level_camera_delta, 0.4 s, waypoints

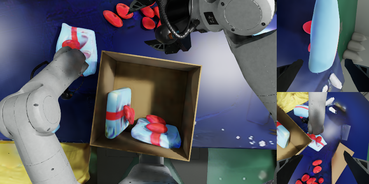R -34 577 133, -71 70 -1, -47 -46 75, 81. L -449 988 -48, -67 55 -50, -29 -81 -51, 82. Camera 1098, -6 100 -2, 100 6 0

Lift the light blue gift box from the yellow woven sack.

R500500500500500500501 L472522476499499501460
